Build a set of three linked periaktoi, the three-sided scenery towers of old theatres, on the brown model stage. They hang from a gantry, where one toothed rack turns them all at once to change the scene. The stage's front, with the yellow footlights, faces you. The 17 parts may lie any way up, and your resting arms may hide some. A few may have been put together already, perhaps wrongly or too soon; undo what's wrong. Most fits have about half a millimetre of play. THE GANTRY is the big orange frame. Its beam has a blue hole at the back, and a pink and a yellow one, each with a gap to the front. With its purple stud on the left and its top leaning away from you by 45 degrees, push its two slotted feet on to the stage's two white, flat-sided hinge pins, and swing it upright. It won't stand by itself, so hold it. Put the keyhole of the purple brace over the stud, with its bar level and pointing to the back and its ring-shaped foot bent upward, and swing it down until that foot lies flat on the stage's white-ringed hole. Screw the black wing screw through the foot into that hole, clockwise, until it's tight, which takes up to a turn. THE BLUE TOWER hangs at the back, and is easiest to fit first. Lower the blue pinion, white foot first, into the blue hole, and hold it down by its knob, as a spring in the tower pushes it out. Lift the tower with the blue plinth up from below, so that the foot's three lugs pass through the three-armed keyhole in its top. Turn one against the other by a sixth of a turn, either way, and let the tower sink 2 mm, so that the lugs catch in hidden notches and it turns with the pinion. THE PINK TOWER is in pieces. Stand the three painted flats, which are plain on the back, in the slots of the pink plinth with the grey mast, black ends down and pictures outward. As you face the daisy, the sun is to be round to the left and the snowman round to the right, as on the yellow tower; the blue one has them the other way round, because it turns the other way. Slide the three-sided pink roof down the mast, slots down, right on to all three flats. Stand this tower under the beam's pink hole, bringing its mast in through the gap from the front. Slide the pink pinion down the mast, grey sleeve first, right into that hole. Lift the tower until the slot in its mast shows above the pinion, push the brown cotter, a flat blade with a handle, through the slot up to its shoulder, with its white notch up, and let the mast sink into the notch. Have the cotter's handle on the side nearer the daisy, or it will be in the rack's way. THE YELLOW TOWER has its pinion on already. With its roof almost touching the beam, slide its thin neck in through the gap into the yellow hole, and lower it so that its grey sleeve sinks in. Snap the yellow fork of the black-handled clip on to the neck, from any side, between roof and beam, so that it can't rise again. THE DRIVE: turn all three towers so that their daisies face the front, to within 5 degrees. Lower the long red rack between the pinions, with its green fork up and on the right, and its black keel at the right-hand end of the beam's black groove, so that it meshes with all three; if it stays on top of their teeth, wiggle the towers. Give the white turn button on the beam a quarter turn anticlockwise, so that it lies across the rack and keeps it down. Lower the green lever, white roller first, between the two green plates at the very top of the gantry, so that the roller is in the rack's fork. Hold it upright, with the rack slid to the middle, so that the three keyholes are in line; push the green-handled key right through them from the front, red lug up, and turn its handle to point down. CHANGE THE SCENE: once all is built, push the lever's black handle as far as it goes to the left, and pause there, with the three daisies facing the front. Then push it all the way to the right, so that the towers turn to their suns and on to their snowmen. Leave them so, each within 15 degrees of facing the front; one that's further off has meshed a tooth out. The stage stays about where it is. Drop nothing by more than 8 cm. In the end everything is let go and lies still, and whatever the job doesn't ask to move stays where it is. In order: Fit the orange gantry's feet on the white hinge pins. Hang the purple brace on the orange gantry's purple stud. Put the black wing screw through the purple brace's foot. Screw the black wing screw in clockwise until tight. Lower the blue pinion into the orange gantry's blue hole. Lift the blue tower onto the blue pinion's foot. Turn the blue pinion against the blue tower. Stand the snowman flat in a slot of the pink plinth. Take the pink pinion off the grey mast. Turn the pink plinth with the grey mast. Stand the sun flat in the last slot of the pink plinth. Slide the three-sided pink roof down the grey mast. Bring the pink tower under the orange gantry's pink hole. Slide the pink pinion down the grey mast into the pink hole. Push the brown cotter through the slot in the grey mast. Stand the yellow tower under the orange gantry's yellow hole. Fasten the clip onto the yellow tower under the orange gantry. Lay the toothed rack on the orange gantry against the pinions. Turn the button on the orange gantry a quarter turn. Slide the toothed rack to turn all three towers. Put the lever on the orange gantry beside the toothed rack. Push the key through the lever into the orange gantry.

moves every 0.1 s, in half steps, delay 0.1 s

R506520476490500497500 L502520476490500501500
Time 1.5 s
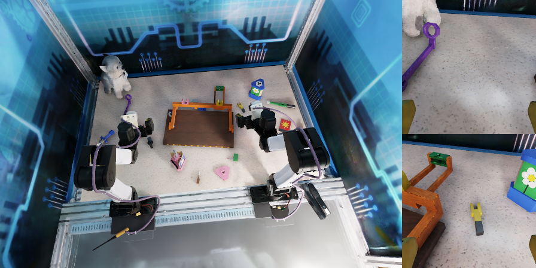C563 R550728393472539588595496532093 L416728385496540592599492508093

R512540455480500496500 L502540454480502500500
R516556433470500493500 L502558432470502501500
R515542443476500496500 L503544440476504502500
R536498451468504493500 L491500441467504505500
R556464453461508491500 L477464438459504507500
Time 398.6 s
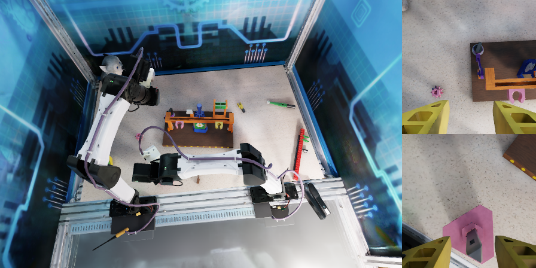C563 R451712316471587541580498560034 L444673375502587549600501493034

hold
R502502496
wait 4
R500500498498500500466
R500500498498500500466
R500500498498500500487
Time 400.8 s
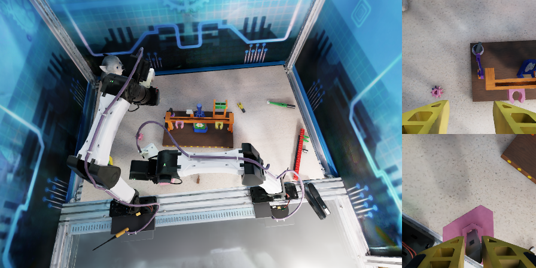C563 R452706315473588539579498561011 L444673375502587549600501493034

R496480504
R496486504
R500490502
R500492502
R500494504
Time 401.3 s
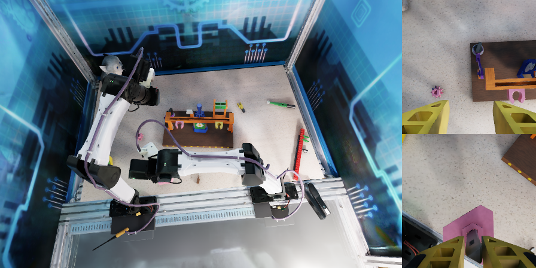C563 R451704315471588539579499561011 L444673375502587549600501493034

R499496506
R500496504
hold
hold
hold
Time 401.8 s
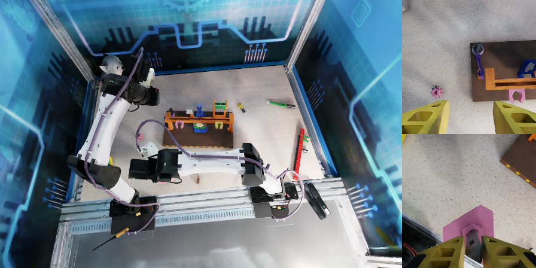C563 R451704315471587540580498561011 L444673375502587549600501493034

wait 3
L508504495501504494500
L519508492499506486500
L527514486498508482500
L531506485502508476500
L540500479505510470500
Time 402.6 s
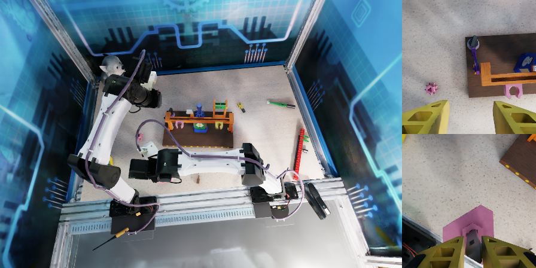C563 R451704316471587540580498561011 L446677374506589545600498491034

L549498472505514462500
L550512458501518460500
L551524448495520459500
L542520455497516466500
L538522457495518465500
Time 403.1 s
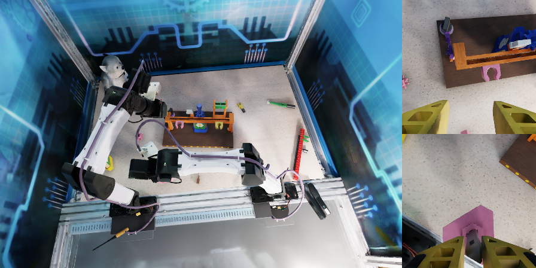C563 R451704316471587540580498561011 L453684365525589537597480483034

L536528453493520465500
L530528454493518469500
L530530450491524467500
L533532447491528463500
L526520458495524469500
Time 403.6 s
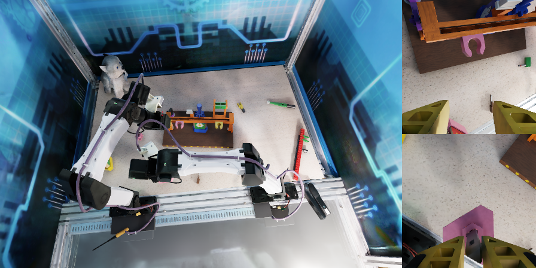C563 R451704316471587540580498561011 L457694355542588524590462479034

L526514458495526467500
L526508458495528463500
L522514456490530457500
L520510458488532453500
L516498473490530449500
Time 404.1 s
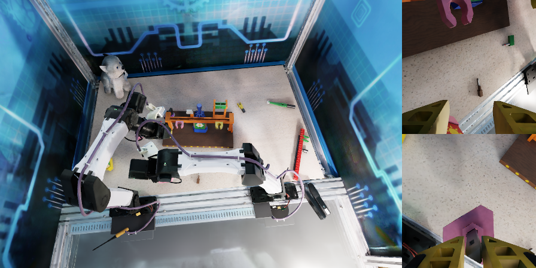C563 R451704316471587540580498561011 L459701347559580509579445473034

L513498483488528449500
L504502502484520448500
L496500518482514450500
R498500504496484496490 L487506535482504456500
R493502509493468493490 L482504549483498460500
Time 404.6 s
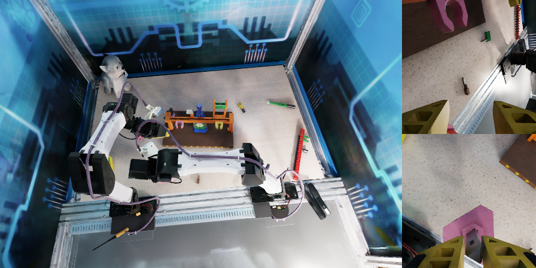C563 R451704316471587540579498561011 L458704351577564497561425473034

R494502505493470493490 L491490533490498471500
R501496530490462495490 L494486524494498473500
R510490549488454495490 L497482516494498475500
R518482566486446499490 L497482512494498479500
R524464572486442505490 L500484504493500483500
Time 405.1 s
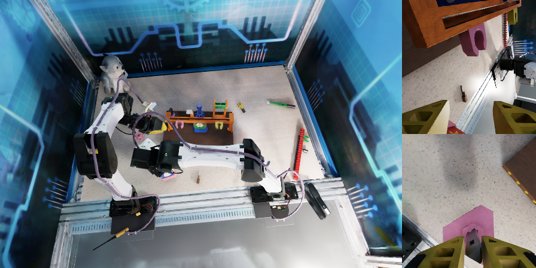C563 R452707323472590532566493575011 L454707359584554496552417478034

R514456543489450509490 L506480495495500486500
R511452533491446515490 L507480493495500488500
R511456535492444517490 L507482493493500487500
R508466519492452517490 L507482493493500487500
R509458535498454524490 L504486494495500490500
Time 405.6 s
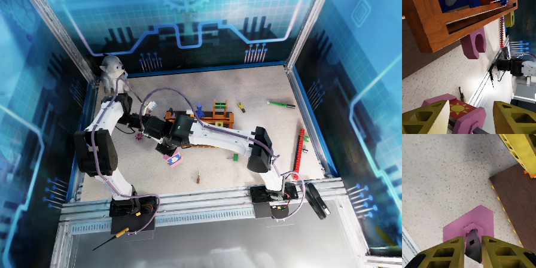C563 R458703337466592521544496590011 L454707359586551496549416478034

R506450543502452528490 L502490496497498494500
R500452528502460528490 L500496498
R505456537504472528490
R513466539504480528490
R513472533502484526490
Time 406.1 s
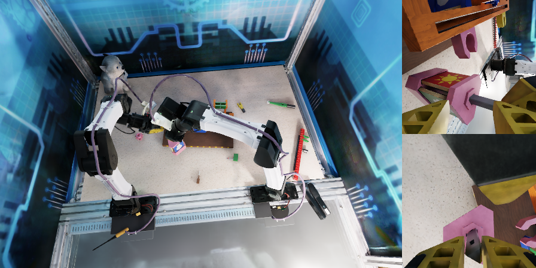C563 R463701349457589517529496596011 L455705359588548495546413480034

R512488527498488520490
R505498512497490516490
R498508498493490513490
R499508492491490511490
R496500496493492511490
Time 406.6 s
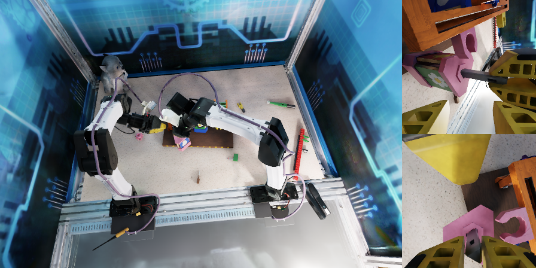C563 R468706355457589516527496596011 L455705359588548495546413480034

R494490501495494514490
R490488505495496514490
R489488507493496513490
R489490509493496513490
R485492509493496513490
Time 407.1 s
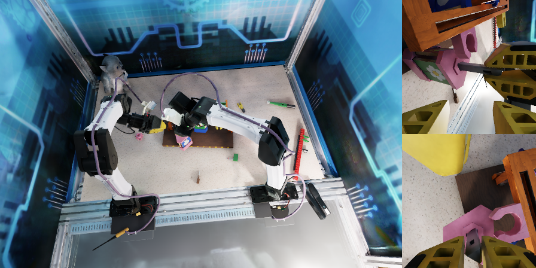C563 R470707357457589516527496596011 L455705359588548495546413480034

R483492509493496513490
R480492504493494513490
R478492500493494513490
R476492498493494513490
R476492498493494513490
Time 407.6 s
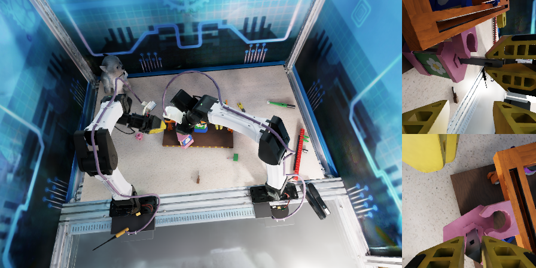C563 R471707359457589516528496596011 L455705359588548495546413481034

R476492498493494513490
R476492498493494513490
R478494498495494512490
R482496496495496510490
R488496497497498506490
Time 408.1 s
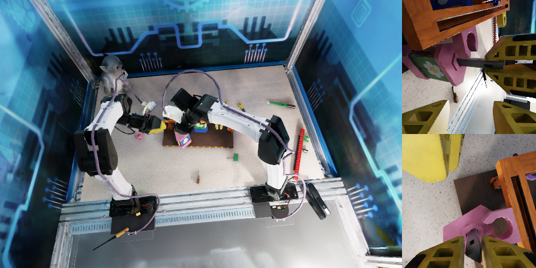C563 R469707359454588514526499597011 L455705359588548495546413481034

R494498497
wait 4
R504504500
R506508503
R504508502
R506508501
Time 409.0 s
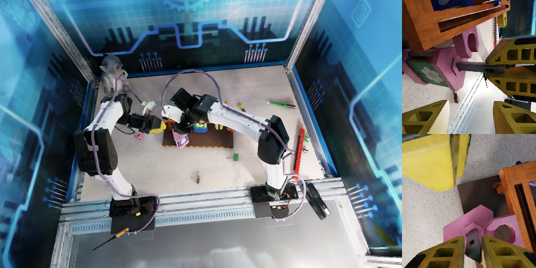C563 R467706359451586513525500597011 L455706359588548495546413480034

R506510501
R506510499
R508510499
R508510499
R508510499
R508510499
R506508499
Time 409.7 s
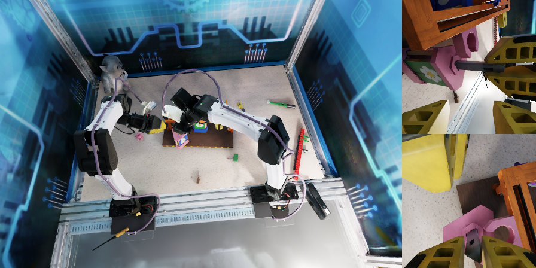C563 R468706359451586513525500597011 L455705359588548495546414480034

R504502498
hold
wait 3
R501496506
R501496510
R501496512
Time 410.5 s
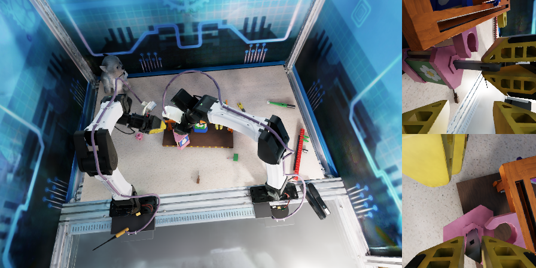C563 R468707359452587513526500597011 L455705359588548495546414480034

R499496510
R497496508
R495496508
R495496508
R495496510
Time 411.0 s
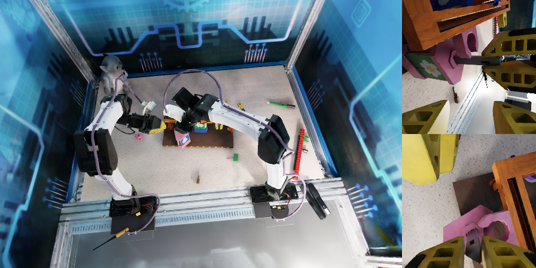C563 R469707361452587513527500596011 L455705359588548495546414480034

R493496507
R493494507
R491494509
R491492511
R493492513
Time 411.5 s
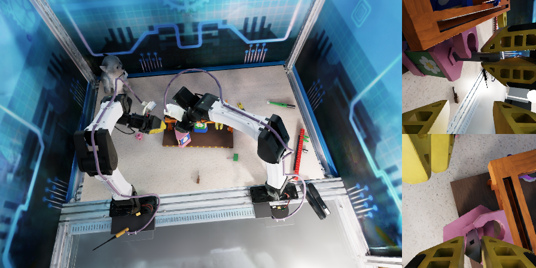C563 R469708362452587514527500596011 L455705359588548495546414480034

R495492516
R496494520
R498496524
R500498524
R500498524500500500490
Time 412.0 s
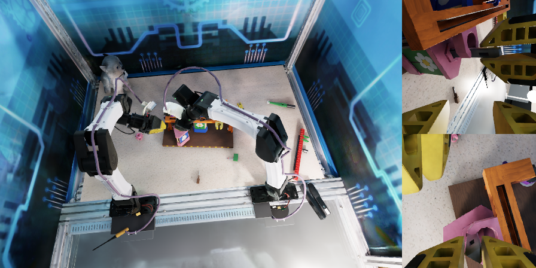C563 R468707364451586513526500596011 L455705359588548495546414480034

R501498514
R497498506
R494496501
R494496501
R494496501
R494496501
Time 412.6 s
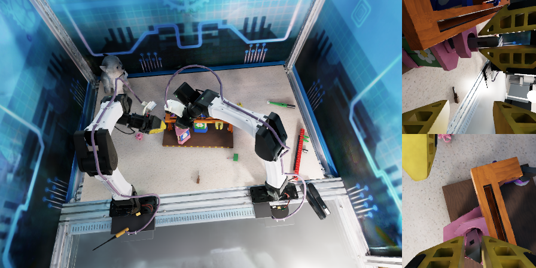C563 R469707367451586514527500596011 L455705359588548495546414480034

R496498500
hold
R500500496
R500502496
hold
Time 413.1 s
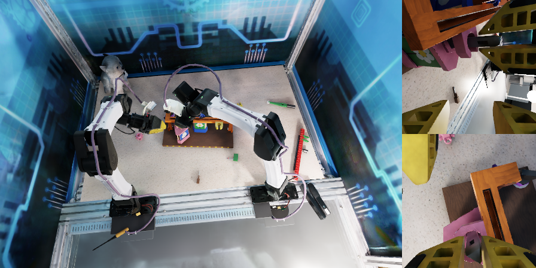C563 R468707367451586514526500596011 L455705359588548495546414480034

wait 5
R500502502
R500506502
R500508502
R500510500
R502510500
R502510500
R502510500
R502510500
R502510500
R500508500
hold
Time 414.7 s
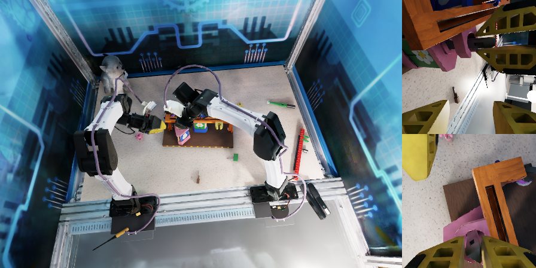C563 R469708366452587513526501596011 L455705359588548495546414480034

hold
hold
hold
R500500502500500500518
R500500502500500500518
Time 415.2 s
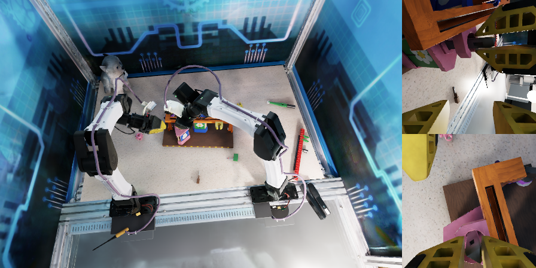C563 R469709367451586513526501597012 L455705359588548495546414480034

R500500502500500500515
R504502498
R506504497
R506502497
R521488490495500494500 L487520507509500515500
